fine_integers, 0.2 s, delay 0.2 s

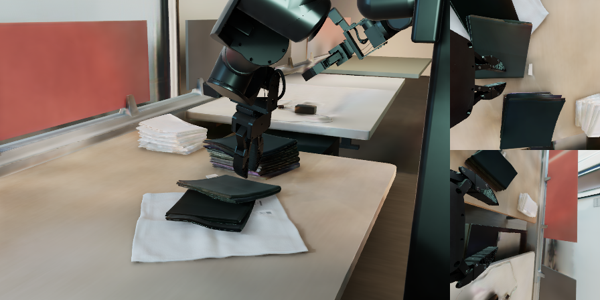R 265 -384 213, 81 10 -58, 12 -99 0, 105. L 249 90 51, 16 -24 -96, -19 -96 21, 30. Camera -179 1084 406, 42 -86 -27, -90 -44 1
26459,-38391,21272,-27439,-1696,-14065,10520,24926,8951,5104,28852,-2551,2750,3000

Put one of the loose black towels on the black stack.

26457,-38382,21272,-27437,-1699,-14067,10520,24840,8634,3950,28866,-2429,2761,3012
